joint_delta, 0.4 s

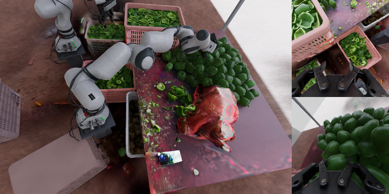R joints 15 67 -24 -45 46 146 0, 947 -307 555, 63 18 -75, -18 -91 -37, 66. L joints 110 52 -136 -161 36 128 -1, 322 189 621, 14 -21 -97, -82 -57 0, 89. Camera 68 -814 1302, 29 38 -88, 88 -46 9

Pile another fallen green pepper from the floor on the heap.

R507526495516496547499461 L500500500500501500500499
